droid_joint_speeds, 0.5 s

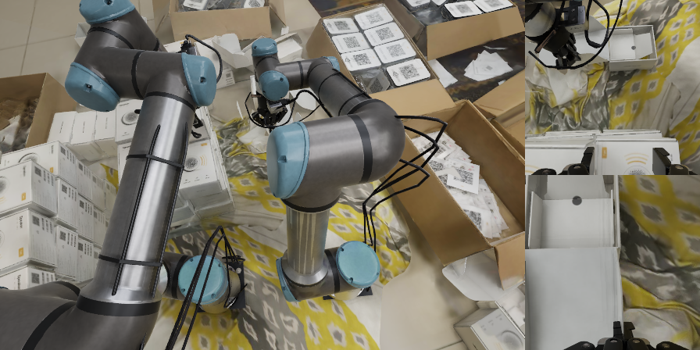R joints 95 -72 97 -103 -91 -6, 518 -28 129, -20 -4 -98, -19 98 0, 3. L joints 76 -110 97 -84 -104 -113, 372 181 410, 4 -25 -97, -99 -15 0, 56. Camera -111 41 973, 46 -2 -89, -9 -100 -2

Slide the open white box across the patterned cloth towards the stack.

[0.07, 0.07, -0.11, 0.03, 0.00, 0.02, 0.97, 0.00, 0.00, 0.00, 0.00, 0.00, 0.00, 0.36]
